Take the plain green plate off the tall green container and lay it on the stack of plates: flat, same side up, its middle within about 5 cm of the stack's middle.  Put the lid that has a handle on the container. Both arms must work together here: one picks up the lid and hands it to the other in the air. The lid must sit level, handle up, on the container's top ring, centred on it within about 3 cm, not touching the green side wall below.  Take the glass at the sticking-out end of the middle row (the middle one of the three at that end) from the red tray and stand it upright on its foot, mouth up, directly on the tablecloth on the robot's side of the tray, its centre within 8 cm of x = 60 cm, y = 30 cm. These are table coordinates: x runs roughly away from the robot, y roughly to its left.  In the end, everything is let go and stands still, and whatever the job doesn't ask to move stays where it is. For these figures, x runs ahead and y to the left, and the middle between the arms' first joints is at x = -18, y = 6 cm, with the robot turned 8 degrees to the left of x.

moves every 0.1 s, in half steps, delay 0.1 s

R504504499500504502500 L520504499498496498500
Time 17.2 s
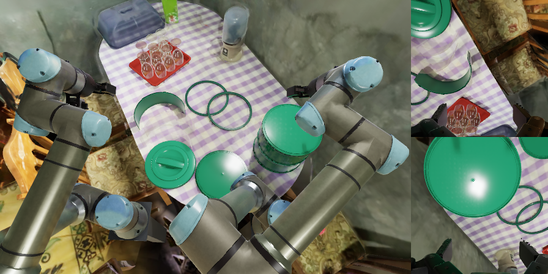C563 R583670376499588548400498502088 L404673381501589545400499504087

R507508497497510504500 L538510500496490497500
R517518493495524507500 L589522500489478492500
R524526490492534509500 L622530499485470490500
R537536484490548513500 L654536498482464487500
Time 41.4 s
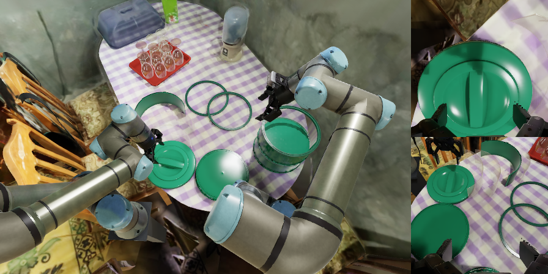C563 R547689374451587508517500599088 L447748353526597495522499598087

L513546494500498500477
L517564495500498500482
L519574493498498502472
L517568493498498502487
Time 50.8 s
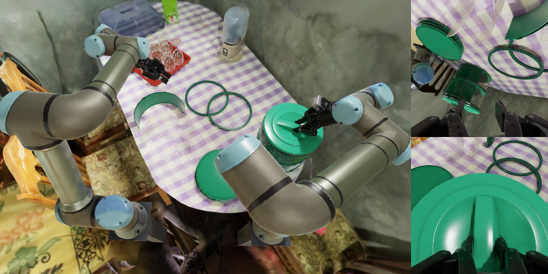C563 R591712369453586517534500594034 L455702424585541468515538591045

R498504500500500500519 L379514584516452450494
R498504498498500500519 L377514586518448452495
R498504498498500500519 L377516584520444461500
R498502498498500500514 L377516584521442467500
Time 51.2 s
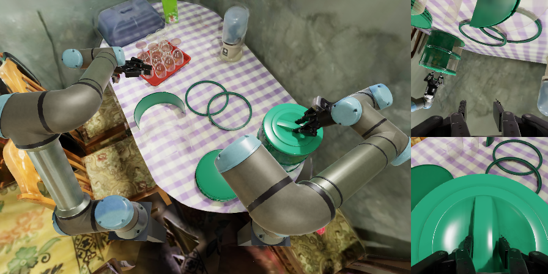C563 R591713369453587517534500594045 L433704440599512500497527596039

R502490500 L375518583520440477500
R502478498 L375518583519440483500
R509448497 L384524581517440493500
R513430494 L395532576517442497500
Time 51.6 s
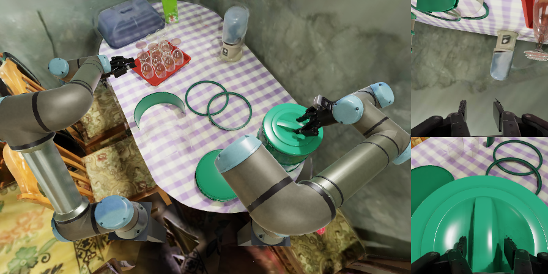C563 R591710369453587517534500594053 L412707455593495536465518592039

R517420495 L421544562514452502495
R515426492 L437556555509456506495
R511446496 L463570543506462511500
R507464497 L478580537504466515500
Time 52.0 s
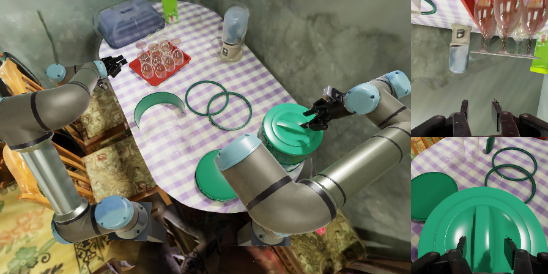C563 R594697368453587517534500594053 L397715467578493563438509578035

R502486498 L500592528501474516500
R502494498 L508598524499478516500
L515592519498488512500
L514582514499494508500
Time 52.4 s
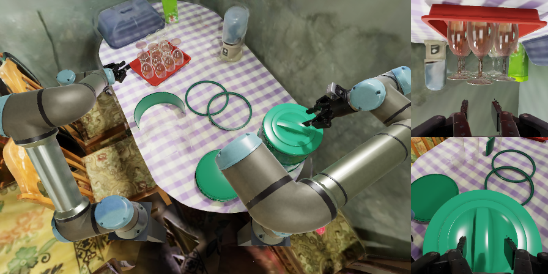C563 R594694368453587517534500594053 L397731472566499575425502566034

L511556510
L507538507
L504518503
L502510500
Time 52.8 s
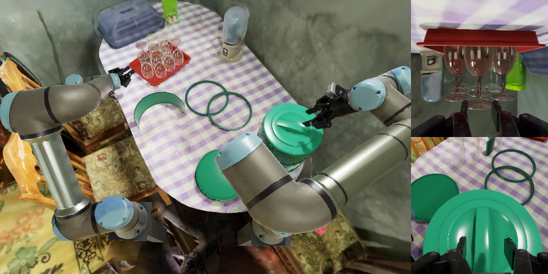C563 R594694368453587517534500594053 L398740474565501576424500565034

hold
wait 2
R486498512503494496500 L505502507
R470498526505488495500 L510502514
R430494558512470488500 L523504532
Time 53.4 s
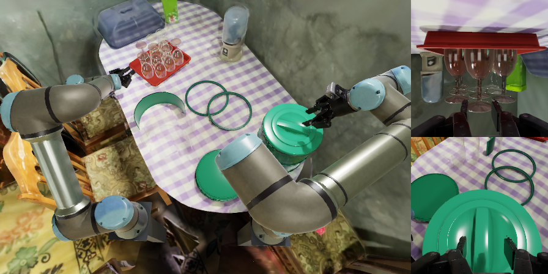C563 R593694369454587516532499595053 L399741474565501576424500565034

R404492582515458484500 L534506542
R378492602518448479507 L542506553500500500495
R376492606518448479507 L542506553500500500495
R372492605520446479510 L538506551500500500495
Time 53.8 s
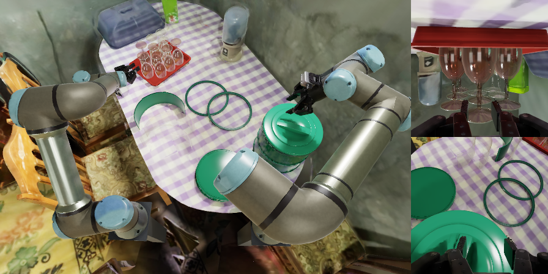C563 R576693383459590513506488599056 L405741482565501576424500565032

R374490605518446479500 L535506544
R371490607518446479506 L529504535
R373490607518446477500 L526502530
R373492607520446479506 L522502526
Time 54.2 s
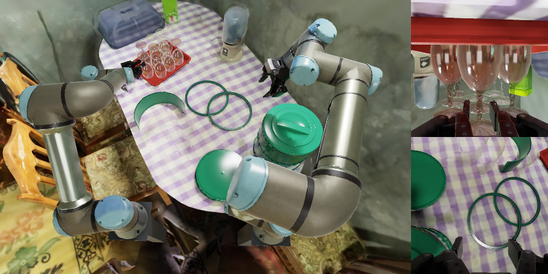C563 R553691403468594511470479593064 L411742490565500576424500565029

R371492607520444477500 L522502526
R371492607520446479507 L517502519
R371490607518446477500 L512502514
R374492605518446479506 L505502505
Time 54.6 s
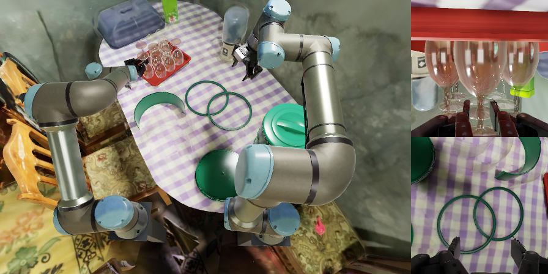C563 R530689423477596514437475574071 L415742494565500576424500565029

R371492607518444477500
R373492607520444479506 L500500500500500500470
R371492609520446479500 L500500500500500500470
R373492607518446479507 L500500500500500500472
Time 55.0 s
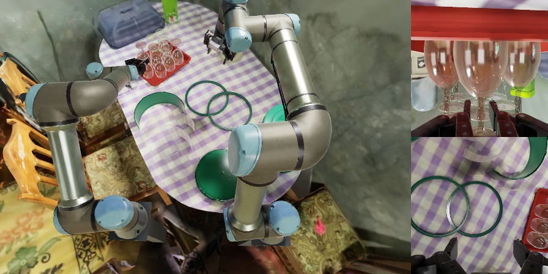C563 R507687442486597519413478545077 L415742494565501576424500565020

R371492607518446477500 L500500500500500500488
R372492605518444477506 L500500500500500500489
R371494607520446477500 L500500500500500500489
R384494595517450480505 L500500500500500500489
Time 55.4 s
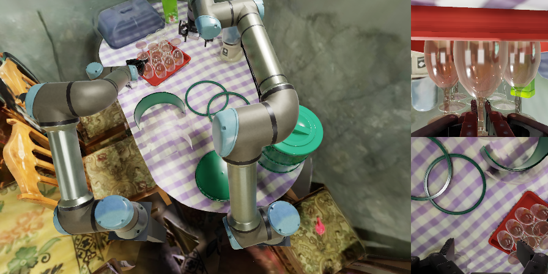C563 R484685462492596527401488510083 L415742494565501576424500565011

R395496585515456482500
R428498557508470487500
R451500541506480491500
R479502515503492496500
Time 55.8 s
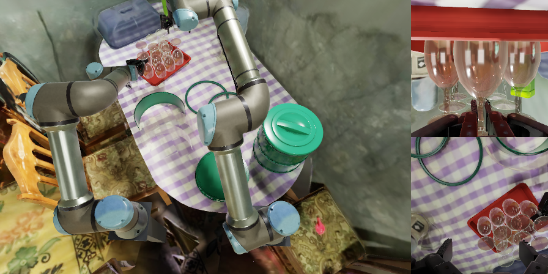C563 R468684476494594533401499485087 L415742494565501576424500565011

R489502506
R496502497
R498496498
hold
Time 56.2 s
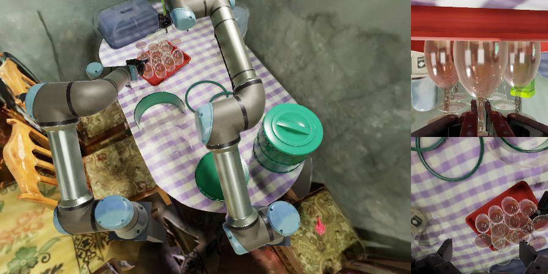C563 R466684478494594534402500483087 L415742494565501576424500565011

hold
R498496500
hold
hold
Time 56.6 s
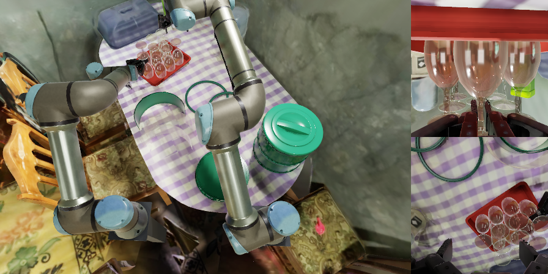C563 R466684478494594534402500483087 L415742494565501576424500565011

R500504500
R500504500
hold
hold
hold
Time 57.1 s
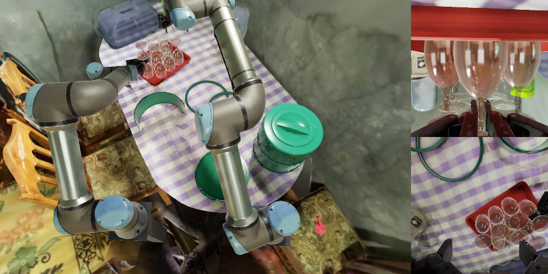C563 R466684478494594534402500482087 L415742494565501576424500565011

hold
L498490500
L498480500
L496452497
L495430495
L476416476516498517490
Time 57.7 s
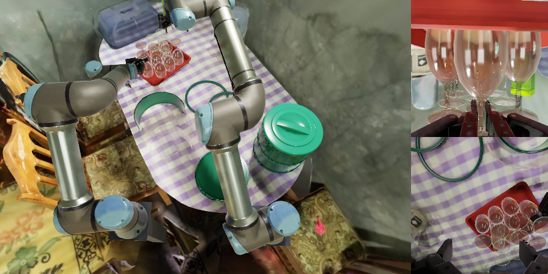C563 R466684478494594534402500483087 L415738494565501576424500565011

L458416457527498531490
L454426446543496549490
L465434450546498554490
L495456469552496565490
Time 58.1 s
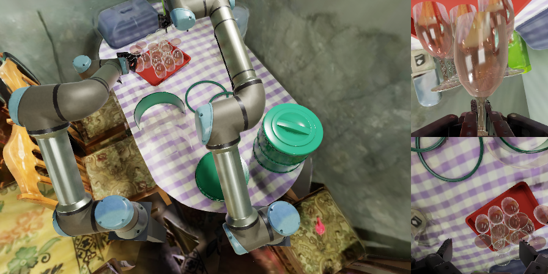C563 R466684478494594534402500483087 L409724487564501577426473562011

L517468482556498568490
L539482496559496572490
L545484499559498574490
L548484502559498574490
